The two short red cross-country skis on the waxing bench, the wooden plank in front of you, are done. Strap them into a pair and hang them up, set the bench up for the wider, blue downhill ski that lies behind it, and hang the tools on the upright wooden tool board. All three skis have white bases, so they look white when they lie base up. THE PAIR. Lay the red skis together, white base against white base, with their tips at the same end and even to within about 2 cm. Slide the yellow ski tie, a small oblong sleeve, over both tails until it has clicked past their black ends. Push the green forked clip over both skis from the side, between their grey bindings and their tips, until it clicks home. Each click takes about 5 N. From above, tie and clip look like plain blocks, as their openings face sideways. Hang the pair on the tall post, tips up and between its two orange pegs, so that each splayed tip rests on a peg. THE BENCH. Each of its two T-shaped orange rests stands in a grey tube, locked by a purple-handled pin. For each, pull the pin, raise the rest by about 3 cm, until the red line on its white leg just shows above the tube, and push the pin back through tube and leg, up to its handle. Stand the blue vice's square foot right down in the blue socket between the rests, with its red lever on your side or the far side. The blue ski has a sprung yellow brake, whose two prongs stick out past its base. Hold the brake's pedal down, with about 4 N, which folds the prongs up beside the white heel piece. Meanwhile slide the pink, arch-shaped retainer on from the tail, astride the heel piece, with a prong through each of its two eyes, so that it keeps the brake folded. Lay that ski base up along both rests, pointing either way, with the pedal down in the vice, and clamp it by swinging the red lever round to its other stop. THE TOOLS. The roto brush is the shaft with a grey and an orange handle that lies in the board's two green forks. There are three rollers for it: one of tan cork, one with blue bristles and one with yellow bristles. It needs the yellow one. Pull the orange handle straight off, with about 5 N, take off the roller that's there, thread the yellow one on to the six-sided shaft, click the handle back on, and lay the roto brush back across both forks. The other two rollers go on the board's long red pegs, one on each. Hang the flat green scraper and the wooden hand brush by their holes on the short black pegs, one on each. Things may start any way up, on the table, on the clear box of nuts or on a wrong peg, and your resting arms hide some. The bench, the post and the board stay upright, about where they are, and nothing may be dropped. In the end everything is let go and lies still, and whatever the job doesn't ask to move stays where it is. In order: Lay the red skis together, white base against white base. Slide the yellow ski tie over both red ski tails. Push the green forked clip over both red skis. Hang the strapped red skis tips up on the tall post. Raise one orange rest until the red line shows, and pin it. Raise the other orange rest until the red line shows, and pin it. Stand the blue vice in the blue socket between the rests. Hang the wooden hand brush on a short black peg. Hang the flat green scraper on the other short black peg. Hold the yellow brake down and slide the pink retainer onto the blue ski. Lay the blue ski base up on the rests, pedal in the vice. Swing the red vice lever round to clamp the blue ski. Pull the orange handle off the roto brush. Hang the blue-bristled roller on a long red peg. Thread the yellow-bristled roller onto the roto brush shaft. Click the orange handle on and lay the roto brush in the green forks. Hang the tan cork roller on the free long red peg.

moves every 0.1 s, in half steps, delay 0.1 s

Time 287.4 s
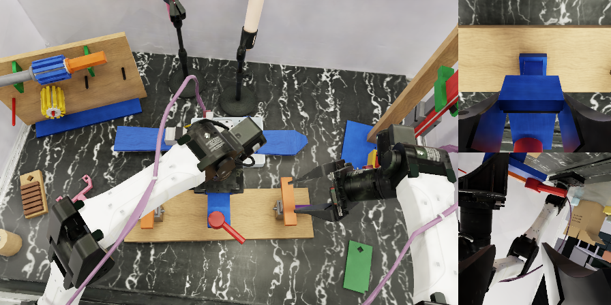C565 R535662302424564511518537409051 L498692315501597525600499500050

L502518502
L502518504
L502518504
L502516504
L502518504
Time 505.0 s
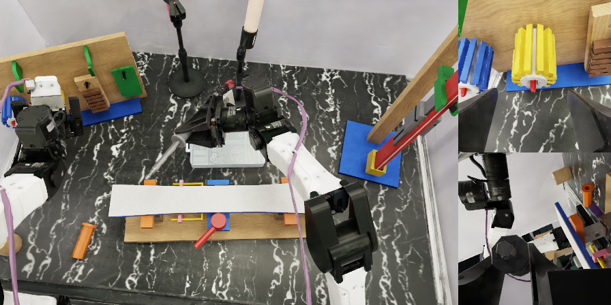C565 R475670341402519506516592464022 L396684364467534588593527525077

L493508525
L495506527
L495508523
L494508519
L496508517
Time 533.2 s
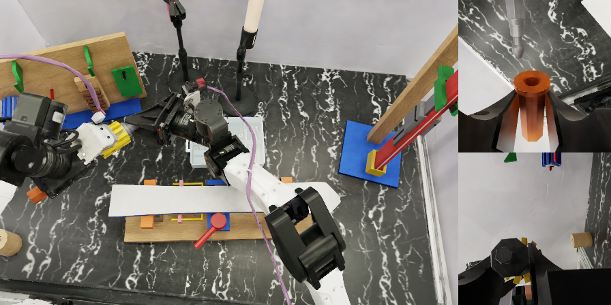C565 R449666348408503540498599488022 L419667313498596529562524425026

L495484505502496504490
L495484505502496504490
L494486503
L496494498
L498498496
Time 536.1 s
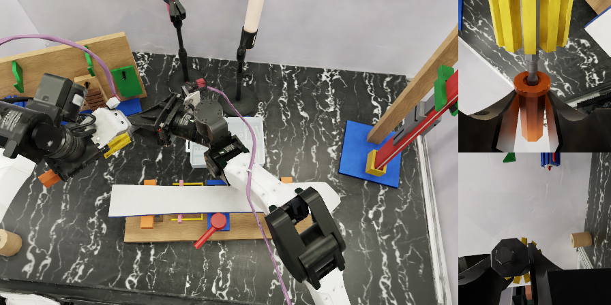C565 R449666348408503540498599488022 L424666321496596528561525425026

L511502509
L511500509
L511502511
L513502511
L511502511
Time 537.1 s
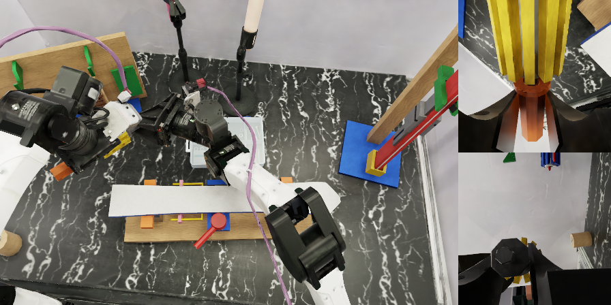C565 R449666348408503540498599488022 L428666325496596528561524425026

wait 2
R488496483502492500490 L518498518505502493490
R478494466502486500490 L534496534511504489490
R468490449504480502490 L550494551516506484490
R458488432504472502490 L564490565522508479490
R453488425504470502490 L562488563524508479490
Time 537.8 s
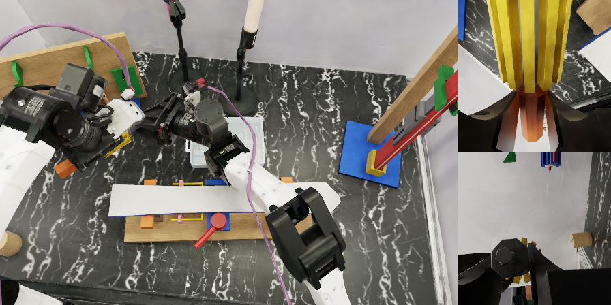C565 R449666348408503540498599488022 L430667326496596528561524425026

R448486417504468502490 L560486563525508477490
R448486417504468502490 L560486561525508477490
R448486417504468502490 L557486560525510477490
R458490436504474502490 L546490547520508482490
R466492450502480502490 L537492538516506486490
R473494459502484500490 L528494529513504488490
R476494469502486500490 L523496523511504491490
R476496469502486500490 L523496523511504491490
R481496474502490500490 L518496518509504493490
R484496480502492500490 L514496514507502495490
R488498483502494500490 L511496511505502495490
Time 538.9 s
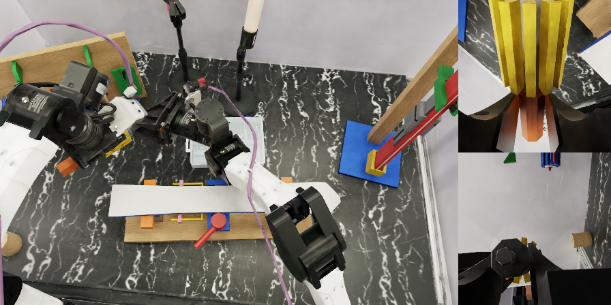C565 R449666348408503540498599488022 L430666327496596528561524425026

R491498489 L507498507504502498490
R493500493502498500490 L504498504
R496500498 L500498500500502500490
R498500500
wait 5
R498502498
R498504498
R498504498
R498504498
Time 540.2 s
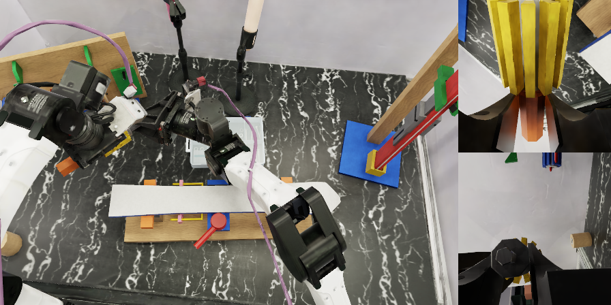C565 R449665348408503540498599489022 L430666327496596528561524425026

R498502498500500500524
R500498498500500500524
R500500498500500500522
hold
R506506499
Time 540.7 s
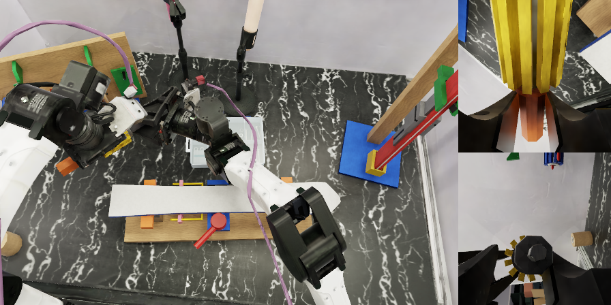C565 R449664348408502539498599489045 L430666327496596528561524424026

R512506497
R525506493 L489490513504502502490
R539506487 L479478527508504503490
R552508480 L463462547515508504490
R560508481 L451450560519512506490
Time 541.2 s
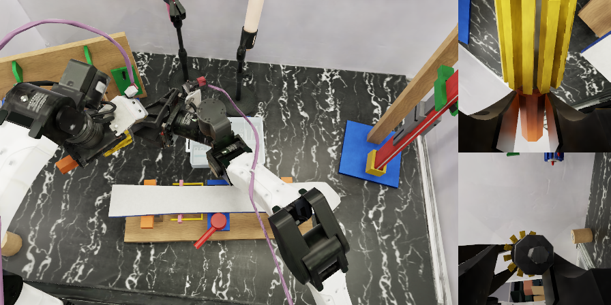C565 R451663346407502537498599490045 L430665329496596529559525423026

R557516485 L447450561519512508490
R549528488494504497500 L445446563521516508490
R541538489491504495500 L447446563523520507490
R537544488489504493500 L444442569525524507490
R527542493489504493500 L456454553521518506490
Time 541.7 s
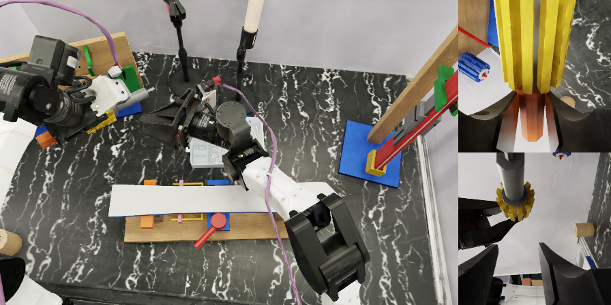C565 R459660342407499537496600493045 L421658339496593538551534421026

R520536498491504495500 L459450561525520505490
R514536500491504495500 L461448565529520503490
R510540501491506495500 L455438578532522502490
R510542503489506493500 L462444567530516500490
R510542503489506493500 L458442571535516504490
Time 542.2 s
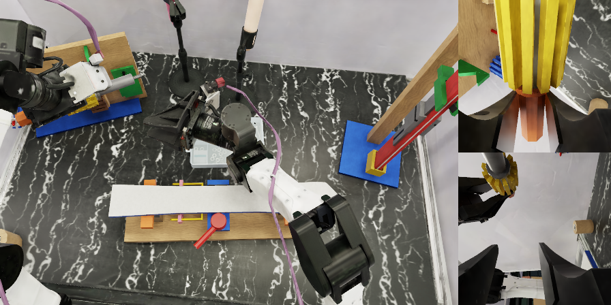C565 R461659341407498536496600493045 L412652348498589546541543419026

R509538505489506493500 L458444573535518504490
R507526505493504495500 L451440584539520504490
R505516507496504496500 L462444573536516502490
R503510506 L457450578537516506490
R500508504 L459452579537518508490
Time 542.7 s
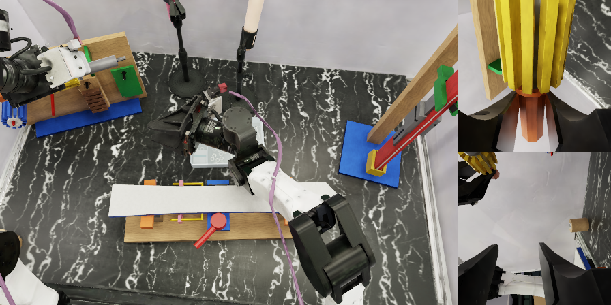C565 R462663341407501537497599490045 L403647358500583556533553422026

R500508502 L458456586537520508490
R500504500 L463458579535516506490
L464466569533512506490
L475468559533512504490
L482472552530512502490
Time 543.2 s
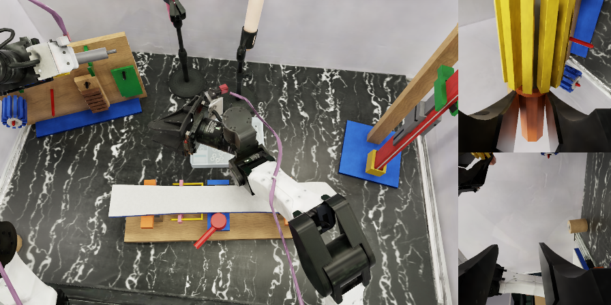C565 R462664341408503538498599488045 L396647367502578562523560424026

L483484544527510503490
L482482536524506501490
L487478530522504501490
L491474523522502499490
L494474519522502499490
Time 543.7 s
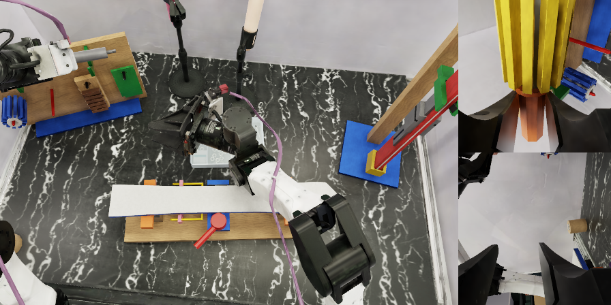C565 R462665341408503538498599489045 L394651372503576565519564425026

L494480515520500498490
L493472511520500498490
L493456511524500497490
L493446511526500499490
L495444509524500499490
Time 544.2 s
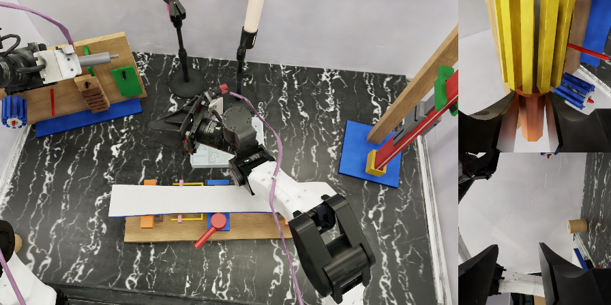C565 R462665341408503538499599489045 L394656373504577564518563424026

L495442505524500499490
L495440505524500499490
L495442505522500497490
L496454504518500498490
L499474506512500499490
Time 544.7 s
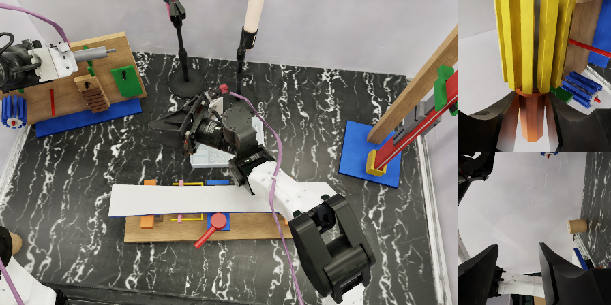C565 R462664341408503538499599489045 L393651373504572570518568429026

L501494508
L501510506
L500516502
L500516502
L500514500
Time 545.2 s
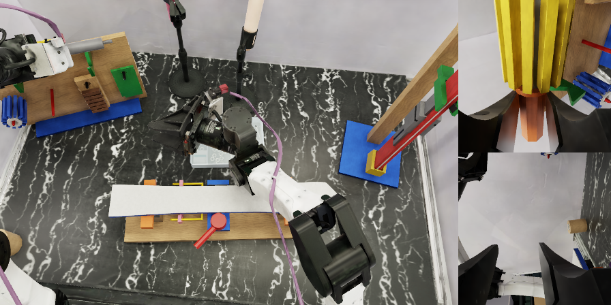C565 R462664341408503538498599489045 L393647374504568573518572433026

L500512502
L500512502
L500512502
L500510502
L500510502
L500510502
L500510500
L498510500
L498508500
L498506500
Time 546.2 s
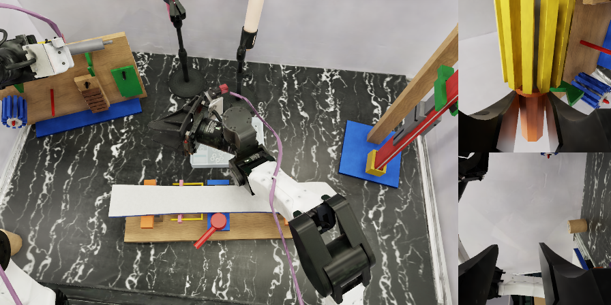C565 R462664341408503538498599489045 L393648374504568573519571432026

L500504500
hold
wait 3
L500504498
L500512496
L500512496
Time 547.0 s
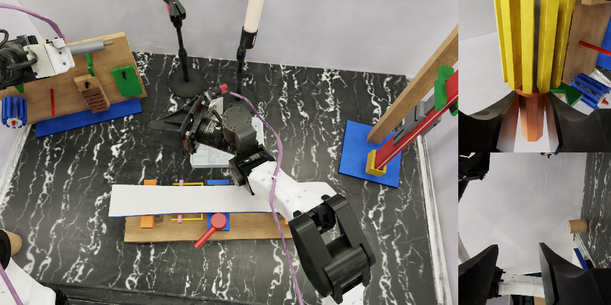C565 R462664341408503538498599489045 L393650374505569572519570431026

L498508498
L498494502
L498490504508500503490
L500492502508500503490
L498482502508500503490
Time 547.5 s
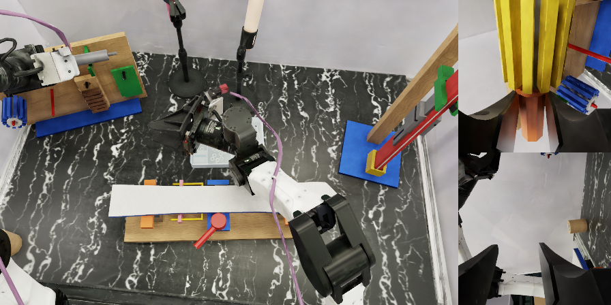C565 R462664341408503538498599489045 L393657373505573568519566428026

L498480502510500503490
L498478502512500503490
L498484502510500503490
L498486498510500503490
L500478496510500503490
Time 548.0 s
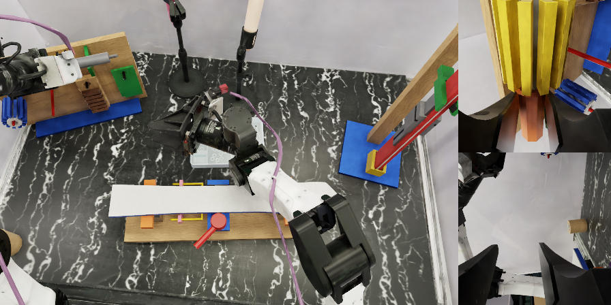C565 R462664341408503538498599489045 L393660374505573568520566428026

L500484496510500503490
L500488496508500503490
L498494496506500503490
L498500496
L498504496
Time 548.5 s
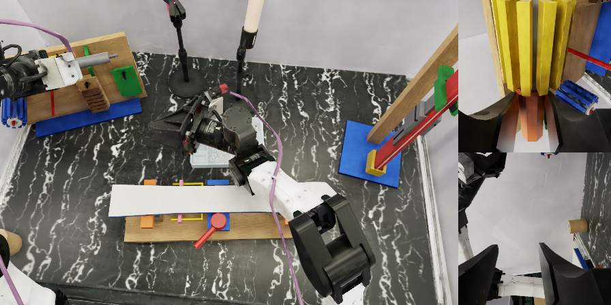C565 R462664341408503538498599489045 L393660374505571570520569430026

L500500500500500500490
hold
hold
hold
R515502492499502494515 L500500500500500500524
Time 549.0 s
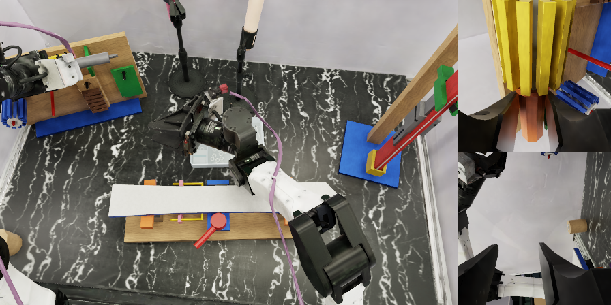C565 R462664341408503538498599489045 L393660374504570571520569431026

R530502482500502486515 L500500500500500500524
R555502469501502476511 L500500500500500500523
R572500463502504466500
R563510468500502468500
R564524464496502464500 L499496494
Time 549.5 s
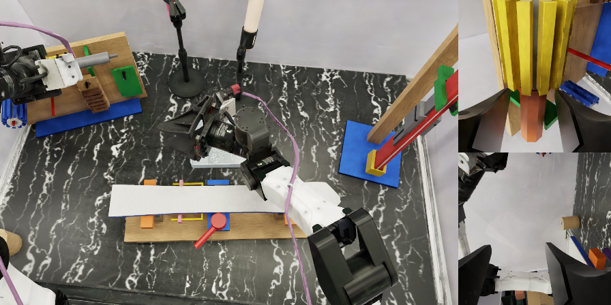C565 R470660337409509541506600493060 L393660374504570571520569431049

R566542460491500461500 L499492490
R567558456487500457500 L499488488
R573552451489500455500 L499476474
R579544451491500455500 L500466462
R575546451489500457500 L501458454
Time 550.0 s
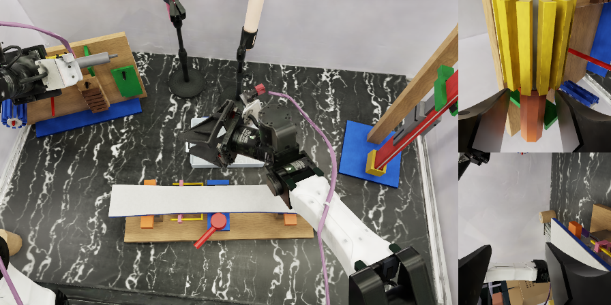C565 R483658330413524543525597496060 L393660374505570571520569430049

R579550451489502455500 L494454434496496498500
R583556448486504453500 L488458419492492497500
R579558449484504453500 L486468413490490497500
R583556448484504453500 L481490406483486494500
R584552446484502453500 L478514400477482493500
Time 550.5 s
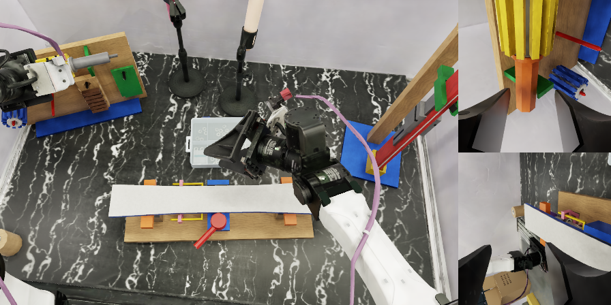C565 R497658322422541546545589497060 L392654365503572569522567429049

R583550448485502455500 L476536396471478491500
R583542448487502455500 L473558392465476490500
R583532448489502455500 L473568388463474490500
R583526448491502457500 L473566388463474490500
R585520450491502457500 L473564386465474492531
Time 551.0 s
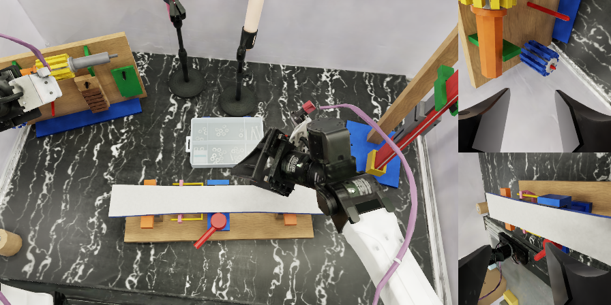C565 R511661313435559547565576494060 L387658351499580560535557425049

R586520448491502457500 L473558386465474492531
R585520448489502457500 L475560386465476492521
R584520446489502457500 L475562386465476490500
R584520446489502457500 L477564386465476490500
R586518446489502457500 L479564386465476490500
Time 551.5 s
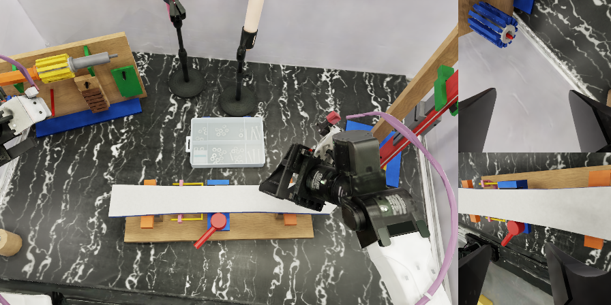C565 R526661305451571550580560494060 L381667336495589546549542424080

R586516446489502457500 L481562385465476490500
R588516445489502457500 L483560385463476490500
R586514446489502457500 L483560385463476490500
R588514443489502457500 L484560383463476490500
R588512443487502457500 L486560381462478488500
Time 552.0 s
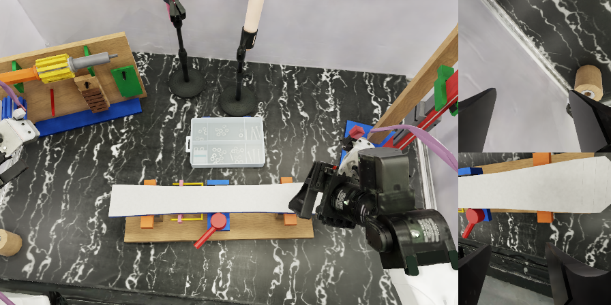C565 R541661297469579552591541493060 L375677321494595530562527427080

R588512445487502459500 L488556381462478488500
R588512443487502457500 L488554383464478488500
R586512444487502457500 L490554384464480488500
R580512446487502459500 L495552390464482488500
R563516456484502470500 L501538409471488491500
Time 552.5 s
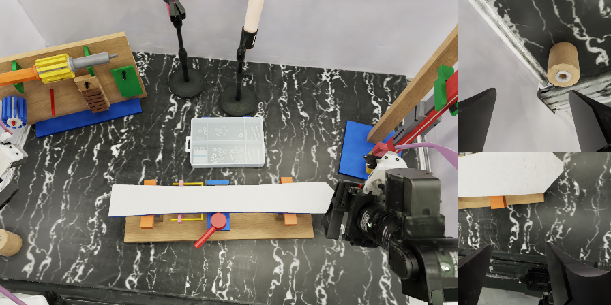C565 R555660288488583555598520491060 L369686305496599514575512435080

R552520464481502474500 L507538425475492491500
R542524467480500480500 L510540434477494493500
R539524469480500482500 L511542436477496491500
R535522472482502484500 L510540445481496492500
R529524472482502486500 L508534451483498494500
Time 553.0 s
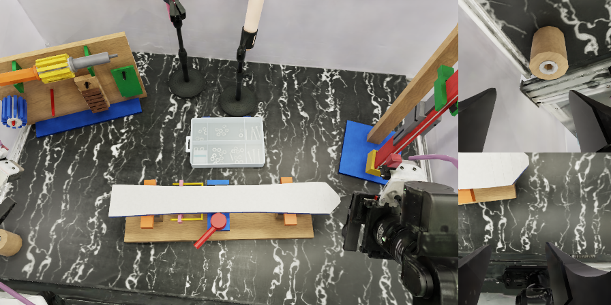C565 R564659284500583556599507490060 L367691296498600506579505439080

R520526478481500490500 L509528459485500494500
R514526482481502494500 L512528464485500496500
R510524485479502496500 L513528470487502495500
R507524487481502496500 L515534470487502493500
R507524487482502498500 L517534470487502493500
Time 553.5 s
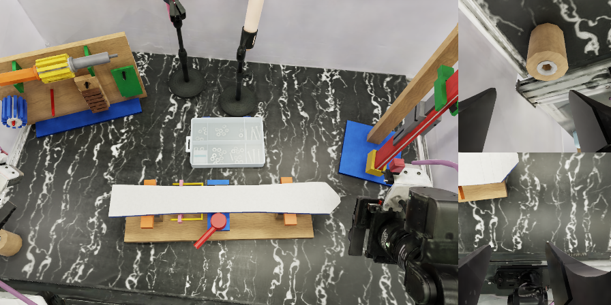C565 R566659283503582556599503490060 L367694294498600504581504441080

R507524487482502498500 L517534470487504493500
R505522489482502498500 L517528470487502493500
R503518494486502500500 L517524470487502493500
R502510496492500499500 L515520470487502493500
L516520468487504493500
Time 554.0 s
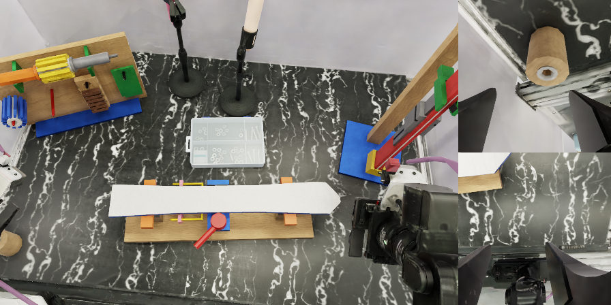C565 R567662281505587550599501489060 L367696295498600505581505441080

L518520468485504492500
L518520468485502492500
L515514472487502493500
L512508479489502495500
L508504483494502497500
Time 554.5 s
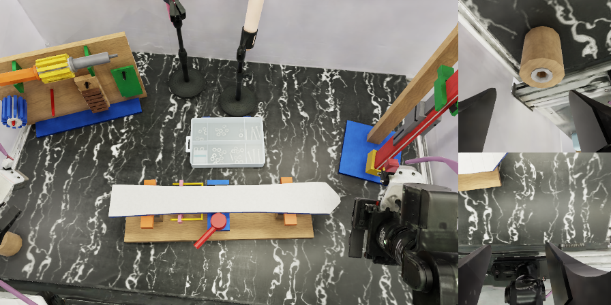C565 R567662281505587549599501489060 L368698293499600502581502441080

L505502489496502496500
L503502494
hold
hold
hold
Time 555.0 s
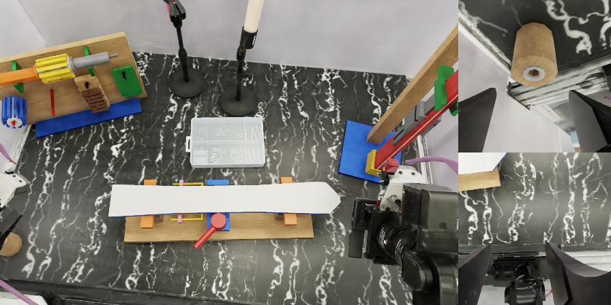C565 R567662281505587549599501489060 L368699291501600499580499440080

hold
L500510502500506500500
L500520500500510500500
L502536500500518500500
L498544504502522502500
L493536511506520503500
L490532517509514505500
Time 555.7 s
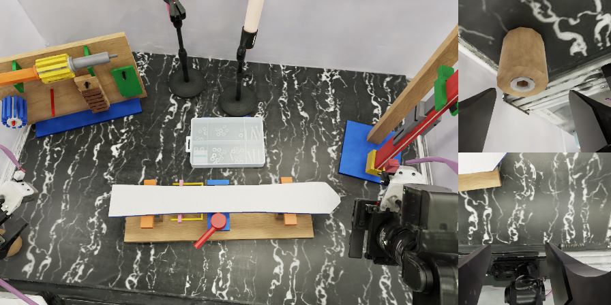C565 R567662281505587549599501489060 L370704288503600496575495434080

L486526520509508505500
L488526518507504505500
L490524517507504505500
L492522515507502505500
L492520515506502503500
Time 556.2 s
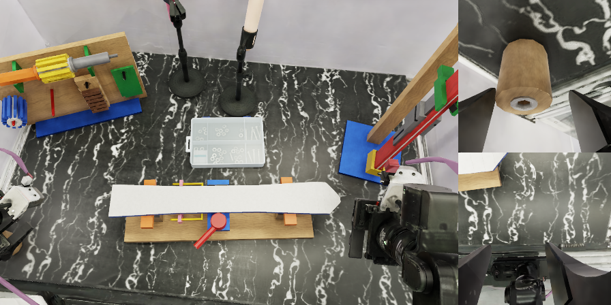C565 R567662281505587549599501489060 L370709288502600497572496431080

L492520515506502503500
L492518515504502504500
L493514513504500504500
L493506513504500504500
L493502513506500503500
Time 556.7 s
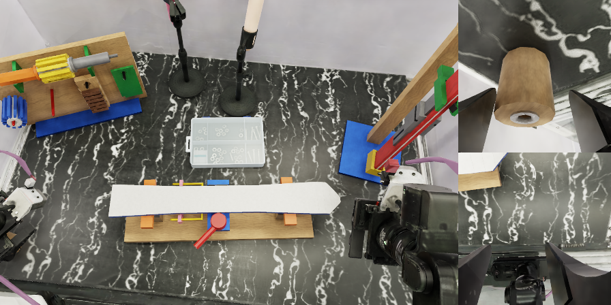C565 R567662281505587549599501489060 L370712289502600497572496431080

L493502511504500504500
L495502511
L495502509
L497500508
L497500506
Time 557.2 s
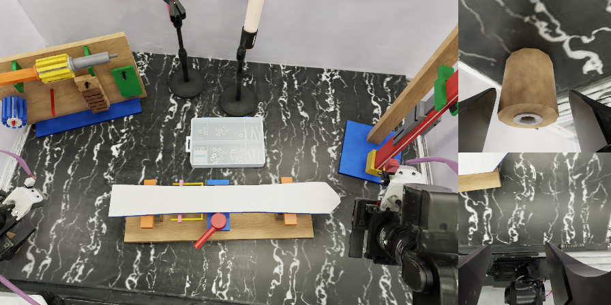C565 R567662281505587549599501489060 L369713289501600498572498431080

L498500504
hold
hold
L500500500500500500460
L500500498500500500460
L500500498500500500460
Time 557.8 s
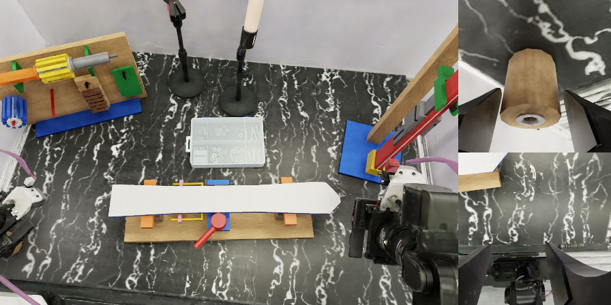C565 R567662281505587549599501489060 L369713290501600499572499431061

L500500500500500500460
L502500500500500500460
L502500500500500500460
L502492498
L502486498
L502466500
L502446504504500500490
L510434517514496500490
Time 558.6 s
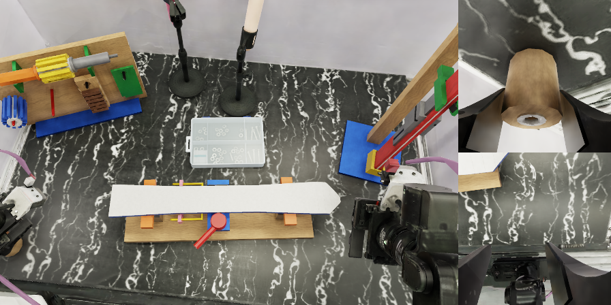C565 R567662281505587549599501489060 L369712289501600498572498431055

L514426535527494503490
L526432553543490503490
L536442566551488502490
L543450576556486499490
L545462577560484499490
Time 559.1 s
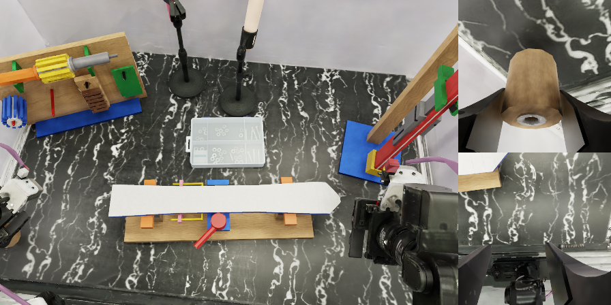C565 R567662281505587549599501489060 L372703294499599513574510434055

L545468577560484497490
L544466581564484499490
L539458590566484498490
L537454594568482500490
L535450597570482500490
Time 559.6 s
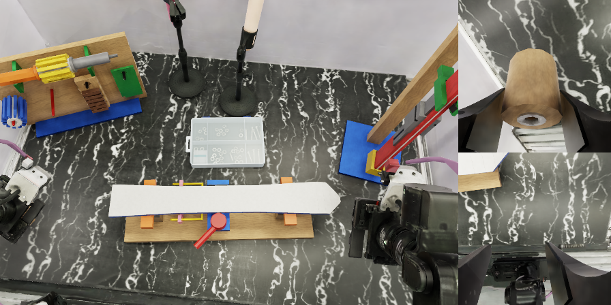C565 R567662281505587549599501489060 L381701304496591541580528446055

L535448597570482500490
L533444597572482500490
L530438599573482502490
L526432598575480503490
L524426598575478503490
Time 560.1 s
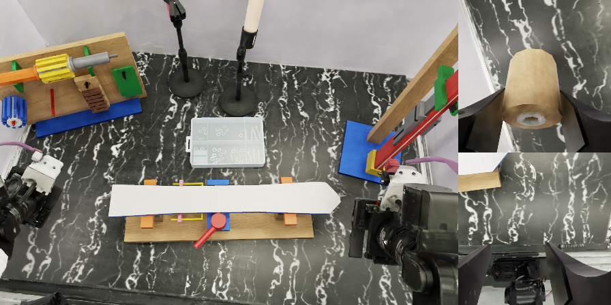C565 R567662281505587549599501489060 L390699315493575566583541463055

L524420598579476503490
L522414598581476503490
L521410596583476502490
L521408594583474500490
L521406592583474500490
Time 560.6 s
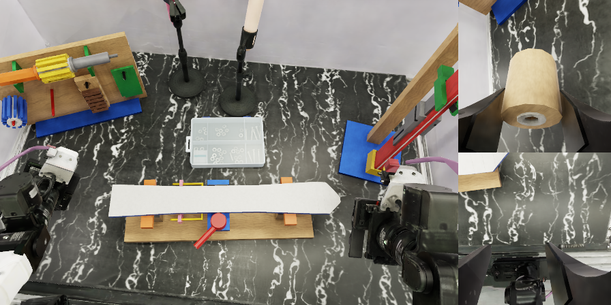C565 R567662281505587549599501489060 L397697327485552584584551483055

L518402586582476498490
L508400570572478498490
L499400563564482497490
L497402557558484495490
L496416555550488496490
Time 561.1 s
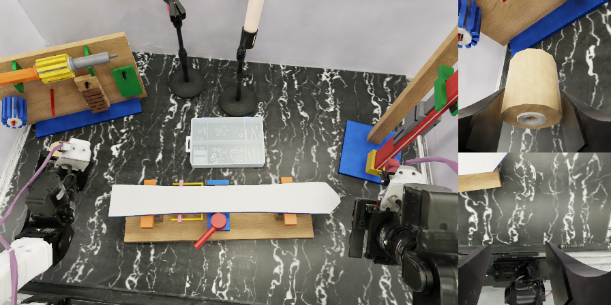C565 R567662281505587549599501489060 L401695338477529593583555504055

L502424550544492495490
L503422542540494495490
L503416542538496496490
L501416544536498496490
L502422548532498496490
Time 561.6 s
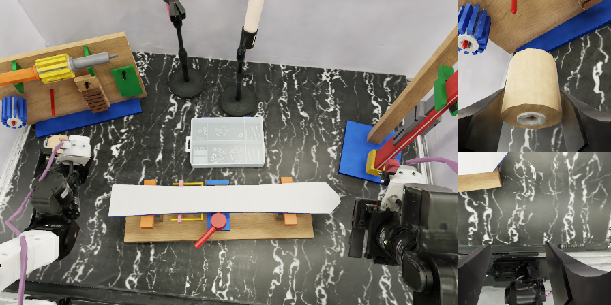C565 R567662281505587549599501489060 L400694342473522594583555511055

L500428548530498497490
L499430544528498497490
L498430538528500497490
L500430532528500497490
L500430530528500497490
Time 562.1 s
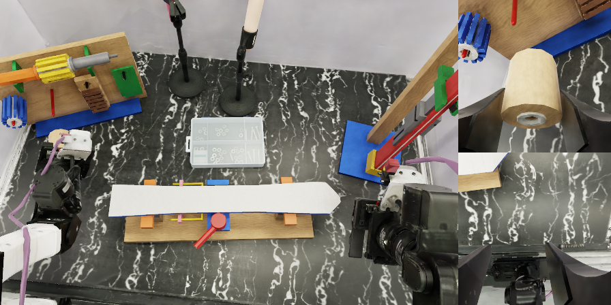C565 R567662281505587549599501489060 L400694345473521594583555512055

L499430528528498497490
L499430528528498497490
L499432528528500497490
L499438526526500497490
L500454516518500496490
